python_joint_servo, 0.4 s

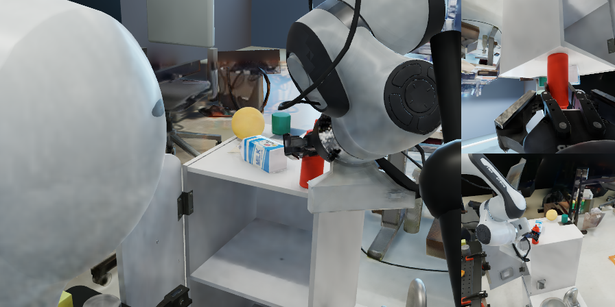R joints 11 20 -13 -131 119 133 -149, 618 97 59, 63 60 -49, -69 73 0, 33. Camera -92 -243 341, 77 54 -35, 58 -82 0
arm.servo_j([0.198, 0.346, -0.224, -2.294, 2.070, 2.318, -2.598])
arm.gripper.move(0.033)

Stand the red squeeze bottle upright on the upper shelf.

arm.servo_j([0.203, 0.298, -0.225, -2.311, 2.044, 2.341, -2.565])
arm.gripper.move(0.000)
